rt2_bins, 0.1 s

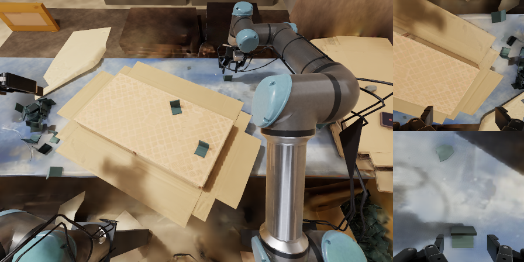R 803 -183 71, 0 0 -100, -8 100 0, 63. L 368 431 409, 45 0 -89, 3 100 1, 88. Camera 69 -3 758, 47 0 -88, 0 -100 1

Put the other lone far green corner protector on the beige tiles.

0 128 128 125 128 128 128 69 128 128 128 128 128 128 0
